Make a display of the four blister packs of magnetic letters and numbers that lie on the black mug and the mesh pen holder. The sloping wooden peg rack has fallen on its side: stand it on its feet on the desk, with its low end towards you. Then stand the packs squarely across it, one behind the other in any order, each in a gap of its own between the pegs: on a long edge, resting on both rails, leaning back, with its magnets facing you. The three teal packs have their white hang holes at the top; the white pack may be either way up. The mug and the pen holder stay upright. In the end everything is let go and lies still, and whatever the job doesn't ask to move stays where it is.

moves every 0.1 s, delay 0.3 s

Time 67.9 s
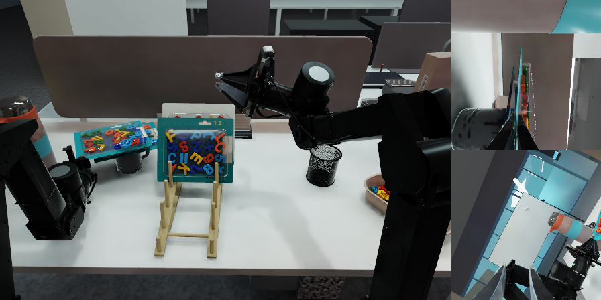C534 R501557402405477520489588545022 L410618418473500596500400500003

L498465499502500500498
L496458498504500499498
L494457498505500499498
L497458494507502499498
L501459490509504499498
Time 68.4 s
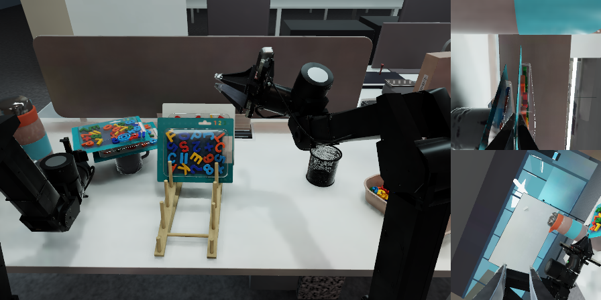C534 R501558402405477521489588545022 L409609417473502596500400502003

L503459488511505499498
L513464485511509501498
L522469482510512503498
L525473483510512504498
L524472479511513506498
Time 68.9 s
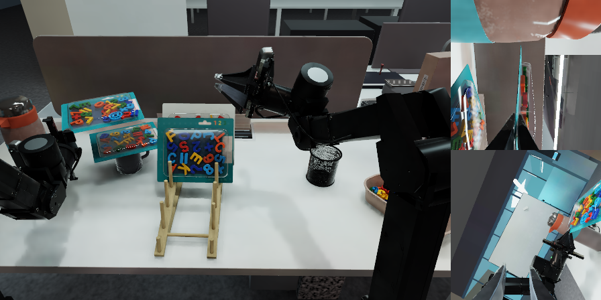C534 R501558402405477521489588545022 L409593413478492597500400492003

L523473473512514508498
L517478479511511506498
L518478479511511506498
L521478475511513507498
L519479479511511507498
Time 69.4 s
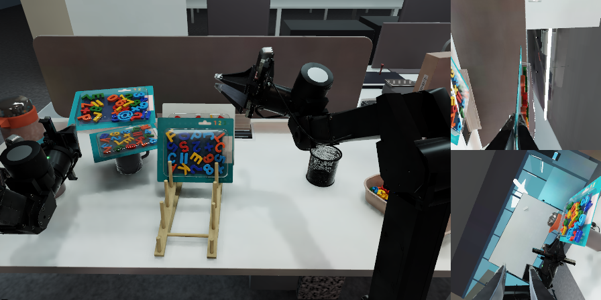C534 R501558402405477521489588545022 L420585403499481598505402481003

L518480480511510507498
L517482479510510506498
L517481478510510506498
L511485485508507504498
L508488488507505503498
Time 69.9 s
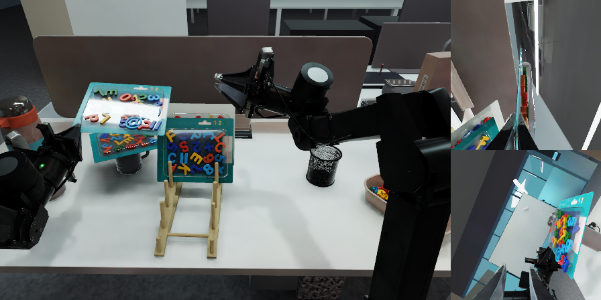C534 R501558402405477521489588545022 L429580393520471594510406469003

L507489488507504503498
L508488488507505503498
L507488489507504502498
L506489491506503502498
L505489491506503502498
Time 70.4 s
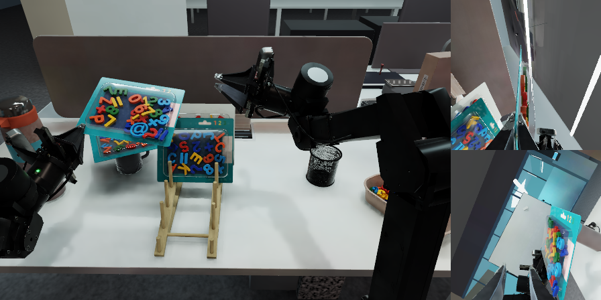C534 R501558402405477521489588545022 L433578388530467590511408463003

L505490491505503502498
L505490491505503502498
L503491493505502501498
L501494496504501501498
L500494498503500500498
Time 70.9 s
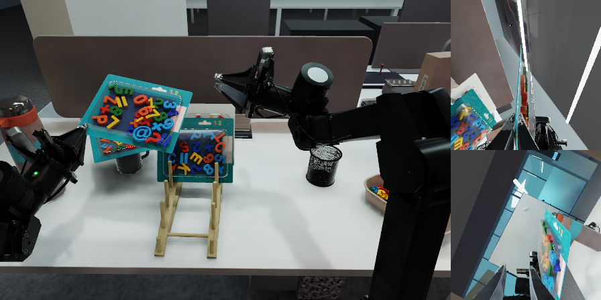C534 R501558402405477521489588545022 L436575385536464586511410458003

L500494498503499500498
L499494498
L498494499
L499495499
L499496499
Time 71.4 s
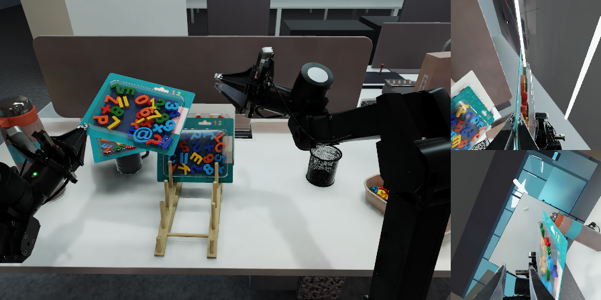C534 R501558402405477521489588545022 L436575384537464586511410457003

L500497500
L500498500
hold
R494512507
R488523514499499500500
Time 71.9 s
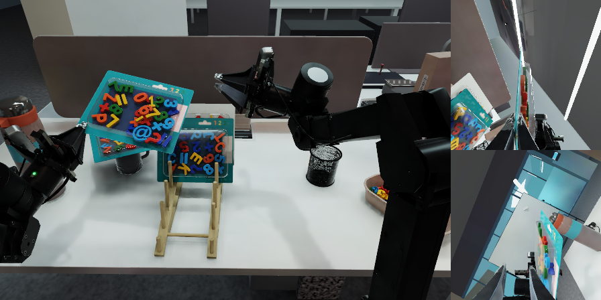C534 R501558402405477521489588545022 L436574384536462585512411456003

R490521512
R488518511
R486515511
R487515510
R489505506
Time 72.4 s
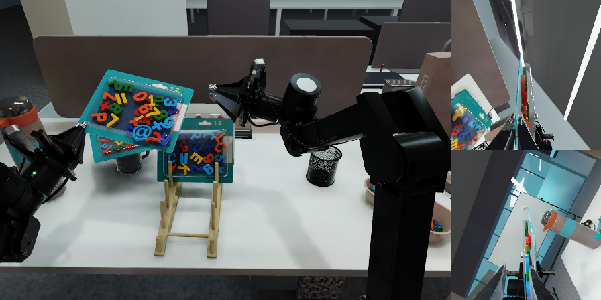C534 R497565406405478520488589544022 L436574384536462585512411455003

R488494502
R485494502
R486498502
R490500503
R492500503
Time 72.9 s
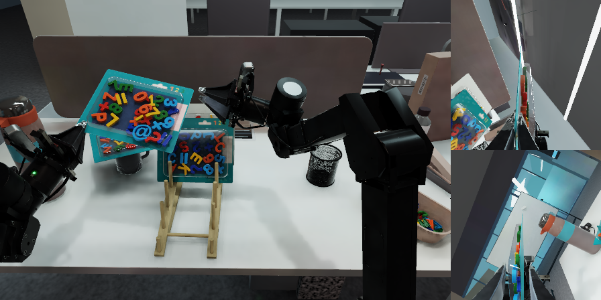C534 R490567409405477519488588545022 L436574384536462585512411455003

R493500503
R492500502
R494501502
R495501502
R496501502
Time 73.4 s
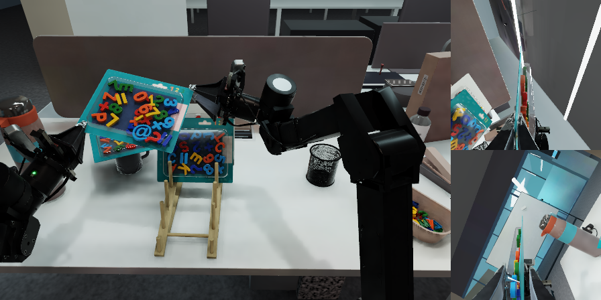C534 R486566410405477520488589545022 L436574384536462585512411455003

R496501501
R497501501
R499501501499500500478
R500501501499500500478
R500501500499500500490
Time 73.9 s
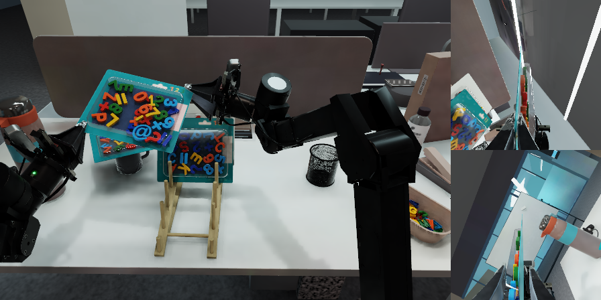C534 R483566410405477520488589545022 L436574384536462585512411455003

hold
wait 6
L500501500500500500520
L500501500500500500520
L500501500500500500514
R500498500
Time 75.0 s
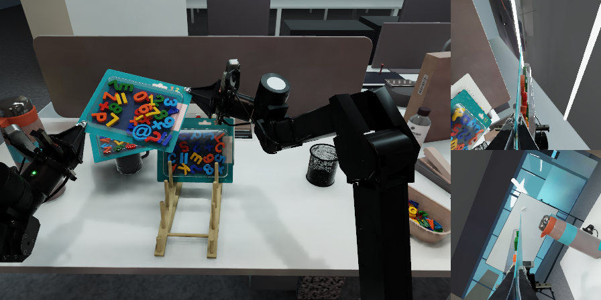C534 R483567410405478520488589544002 L436574384536461585512411455007

R500498500
R500498500
R500498500
L495507487
L489513475
L490511474
R507498502506500498498 L493518492495499498500
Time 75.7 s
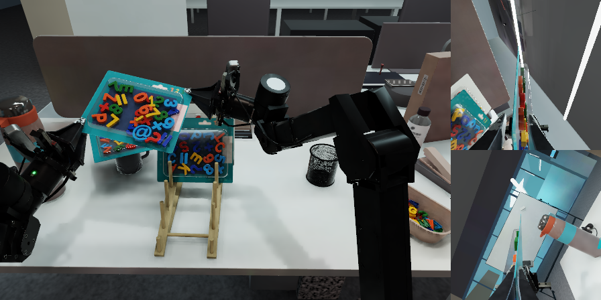C534 R483567410405478520489589543002 L435575383535462585512411455021

R513498504512500495498 L492528508489497496500
R514498505513500494498 L491530514488495496500
R515500506512501494498 L494527521488494496500
R514500505512500494498 L497525528488493495500
R515500504513500494498 L498525532488492495500
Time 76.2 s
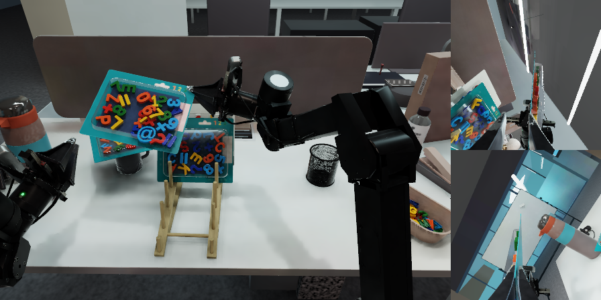C534 R487566412404479518491584553002 L430584380531469590511407464021

R516499505514500494498 L498525532488492495500
R516500505513500494498 L499524531489492496500
R515499505513499495498 L500525531489492496500
R510501503509499496498 L499518521492495497500
R510502503509500496498 L499519521492495496506
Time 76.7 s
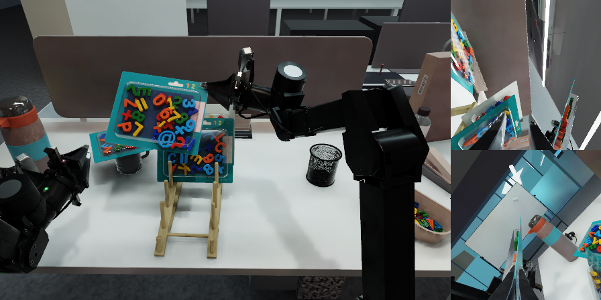C534 R494565414402484514498572569002 L430596394519485597507402483021

R513504505509500495498 L501522525491494495506
R516503506511500495498 L501527530490493494500
R512503505508500496498 L500519520493495496500
R515507505511499495498 L499509508496497498500
R519510506516499494498 L500502502
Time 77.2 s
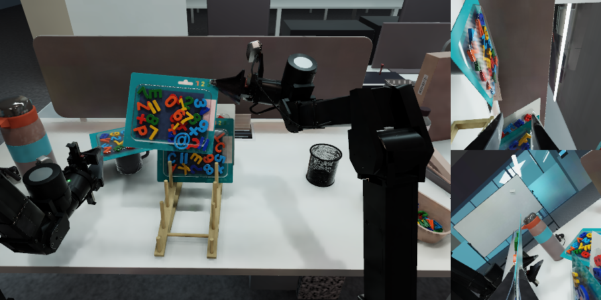C534 R500563415401488510501559581002 L431606406509497600502400497026

R516524505512499495498
R509536504506500498498
R501539500
R500534496
R500528493
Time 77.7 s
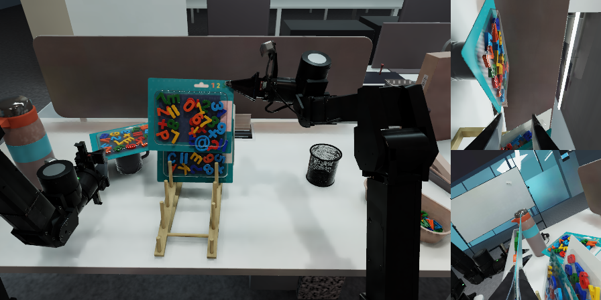C534 R506570418401492508504544590002 L430609408506501600501400500026

R500526493
R500526494
R500526494
R500525494
R499517496
